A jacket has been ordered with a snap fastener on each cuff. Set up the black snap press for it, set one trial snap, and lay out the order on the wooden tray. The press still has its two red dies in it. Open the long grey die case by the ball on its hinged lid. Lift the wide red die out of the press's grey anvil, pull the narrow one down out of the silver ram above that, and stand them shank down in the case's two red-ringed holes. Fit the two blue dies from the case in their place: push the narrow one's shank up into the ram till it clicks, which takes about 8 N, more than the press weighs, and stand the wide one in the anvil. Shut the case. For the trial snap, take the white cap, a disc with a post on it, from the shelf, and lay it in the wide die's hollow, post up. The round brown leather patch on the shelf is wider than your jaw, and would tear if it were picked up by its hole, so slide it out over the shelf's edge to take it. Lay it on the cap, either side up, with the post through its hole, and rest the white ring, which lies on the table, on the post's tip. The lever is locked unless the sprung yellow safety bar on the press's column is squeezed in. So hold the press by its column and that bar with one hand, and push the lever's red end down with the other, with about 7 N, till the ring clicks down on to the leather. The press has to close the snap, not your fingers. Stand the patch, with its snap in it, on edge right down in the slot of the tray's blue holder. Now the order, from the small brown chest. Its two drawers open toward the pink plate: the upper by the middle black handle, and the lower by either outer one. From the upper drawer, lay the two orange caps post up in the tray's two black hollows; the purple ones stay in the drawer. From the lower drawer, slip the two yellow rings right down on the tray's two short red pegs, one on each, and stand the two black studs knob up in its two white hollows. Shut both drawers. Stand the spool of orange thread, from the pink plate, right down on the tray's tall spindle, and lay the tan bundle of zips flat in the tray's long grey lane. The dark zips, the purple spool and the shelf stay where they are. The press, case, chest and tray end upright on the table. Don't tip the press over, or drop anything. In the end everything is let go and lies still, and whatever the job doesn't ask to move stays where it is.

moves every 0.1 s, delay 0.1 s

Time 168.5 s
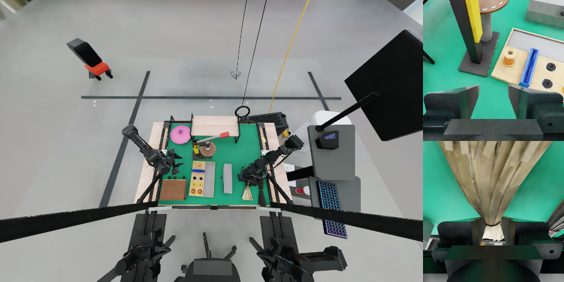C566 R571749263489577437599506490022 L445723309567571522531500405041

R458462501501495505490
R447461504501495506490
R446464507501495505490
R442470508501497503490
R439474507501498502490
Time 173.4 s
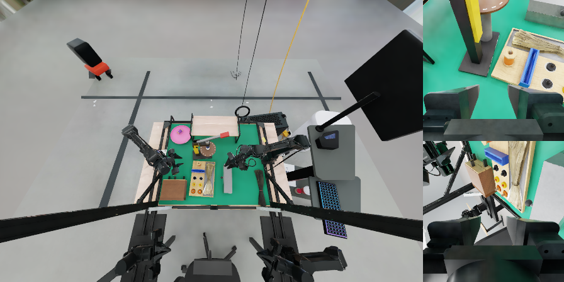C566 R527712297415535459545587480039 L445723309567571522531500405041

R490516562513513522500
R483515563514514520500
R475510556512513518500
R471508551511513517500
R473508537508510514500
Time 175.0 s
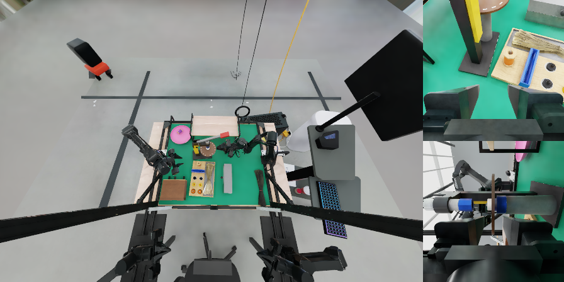C566 R509720333400499493500600499027 L445723309567571522531500405041

R482500499
R482500499
R489500499
R496499499
hold
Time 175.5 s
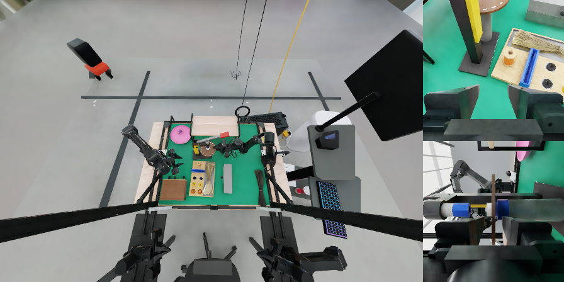C566 R502720332400500493500600499026 L445723309567571522531500405041

hold
R501500501500500500473
R501500501500500500473
R500500500500499500485
R500501500500500500495
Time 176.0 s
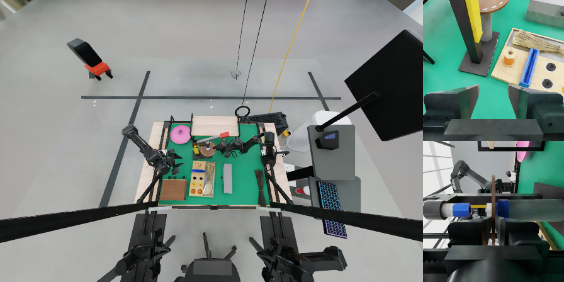C566 R503720332400500493500600499005 L445723309567571522531500405041

R500500500500500500495
R500500500500500500495
R500497500
R500493500
R500492500
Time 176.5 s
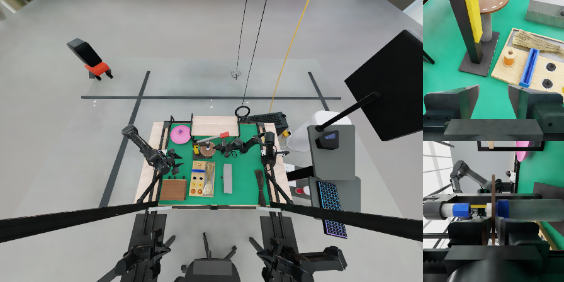C566 R503720332400501493501600499005 L445723309567571522531500405041

R500491500
R514494501
R529498503
R540494494494500500495
R542487484487500499495
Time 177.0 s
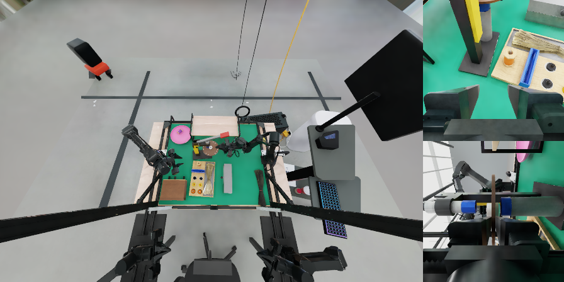C566 R512717332400500493501600497005 L445723309567571522531500405041

R521480467474500497495
R499475457465500496495
R482481456460502494495
R475489463459504492495
R470497465459506491495
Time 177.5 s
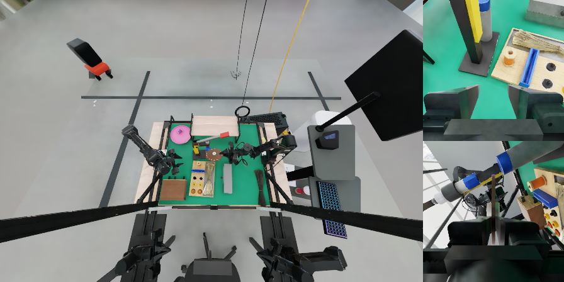C566 R512709313400506495508582443005 L445723309567571522531500405041

R468502465459507490495
R464507464460508491495
R460511466460510491495
R455520470462511492495
R451527474464512493495
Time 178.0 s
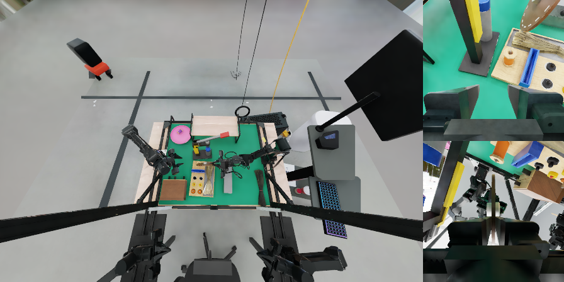C566 R493715296402521502503525403005 L445723309567571522531500405041

R460526483475510495495
R471522490483507497495
R485511497493503499495
R495503500
hold
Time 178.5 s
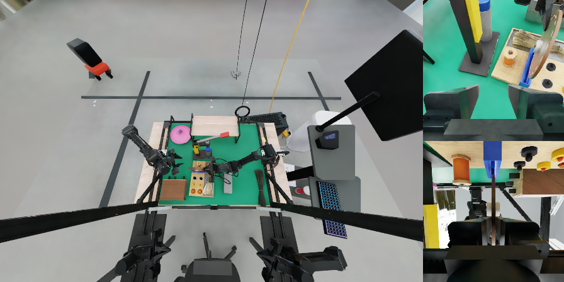C566 R481725292404528507493499400005 L445723309567571522531500405041

hold
hold
R499505500
R499512501
R500515501
R500514500
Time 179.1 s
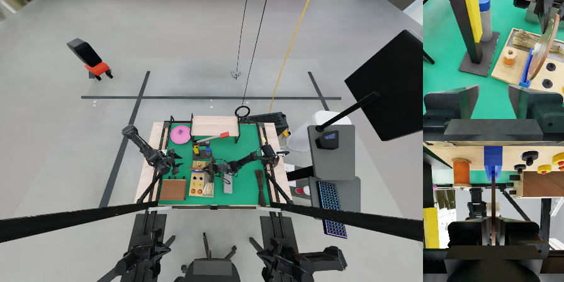C566 R481728292404527507492499400005 L445723309567571522531500405041

R500512499
R500510499
R500506500
hold
hold
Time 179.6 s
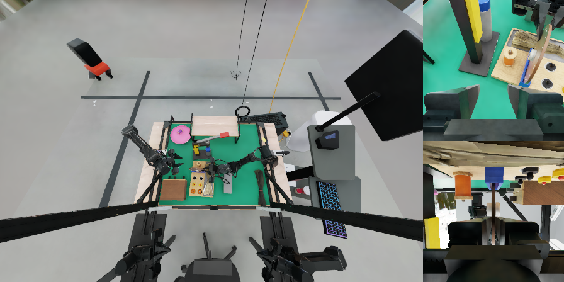C566 R481732292404527507492499400005 L445723309567571522531500405041

hold
R500500500500500501519
R500500500500500501519
R500500500500500500516
hold
hold
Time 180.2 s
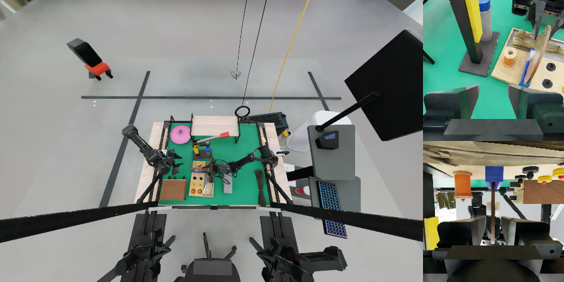C566 R481732292404527507492499400023 L445723309567571522531500405041

hold
hold
R514497499
R527494498
R534479496
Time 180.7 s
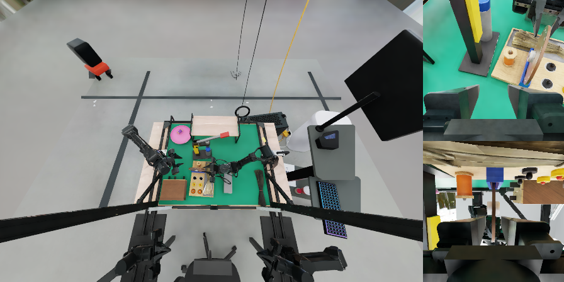C566 R486731292404527507493500400023 L445723309567571522531500405041

R534464497
R528464498
R522472499
R512486500
R504495500
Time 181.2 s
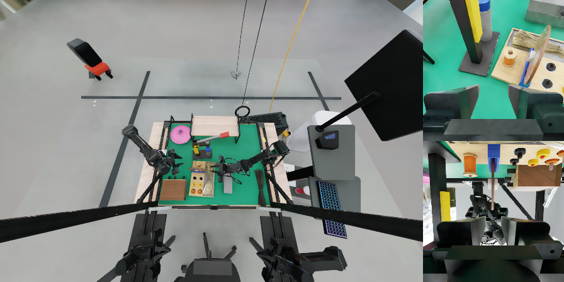C566 R498716291404526507493500400023 L445723309567571522531500405041

hold
hold
hold
hold
hold
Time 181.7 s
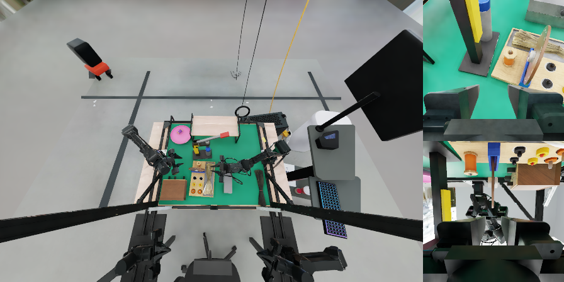C566 R498716291404526507493500400023 L445723309567571522531500405041

hold
hold
hold
hold
hold
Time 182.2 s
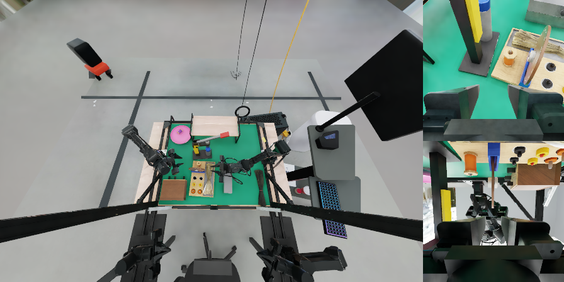C566 R498716291404526507493500400023 L445723309567571522531500405041

hold
hold
hold
hold
hold
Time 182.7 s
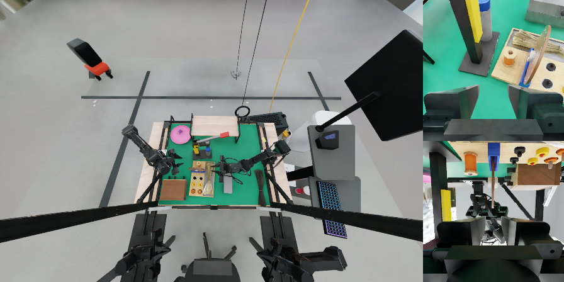C566 R498716291404526507493500400023 L445723309567571522531500405041

done
